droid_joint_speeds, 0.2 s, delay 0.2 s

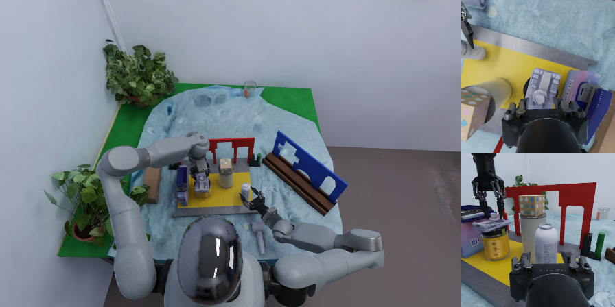R joints -17 29 -75 107 56 24 24, 483 -110 117, 80 55 -25, 57 -82 0, 64. L joints -43 -67 103 -83 -15 -18 60, 519 114 164, -1 0 -100, -36 93 0, 51. Camera -132 -40 1397, 55 1 -84, 2 -100 1

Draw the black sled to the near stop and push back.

[-0.05, -0.29, -0.07, 0.20, -0.12, 0.08, 0.00, 0.38, -0.16, 0.04, -0.05, -0.04, -0.09, -0.04, 0.12, 0.49]
